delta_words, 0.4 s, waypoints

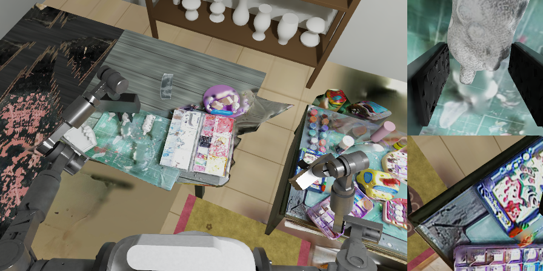R 411 1112 393, 1 96 28, 80 -18 57, 94. L -342 1115 654, 0 100 0, 100 0 -8, 42. Camera 1314, 1 89 46, 100 -1 0

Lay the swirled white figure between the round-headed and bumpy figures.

R right 0 tipaway 0 L right 3 down 20 near 2 cw 1 tipright 1 close 42
